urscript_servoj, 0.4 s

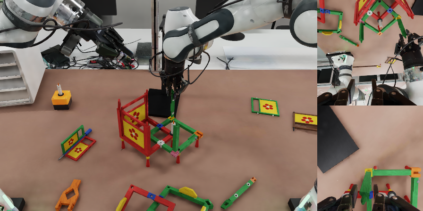R joints 65 19 -19 -109 8 130 85, 427 -67 194, 3 2 -100, -69 -72 -3, 28. L joints -4 -43 -35 -142 -75 115 -90, 256 87 451, -5 -75 -66, 100 -8 2, 29. Camera -502 0 817, 81 -1 -59, 0 -100 1
servoj([1.1298, 0.3323, -0.3387, -1.9052, 0.1428, 2.2604, 1.4850]) # right
rq_move(170) # right
servoj([-0.0636, -0.7452, -0.6099, -2.4761, -1.3068, 2.0121, -1.5716]) # left
rq_move(168) # left

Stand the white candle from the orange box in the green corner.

servoj([1.1329, 0.2979, -0.3431, -1.8832, 0.1234, 2.2061, 1.4985]) # right
rq_move(172) # right
rq_move(167) # left
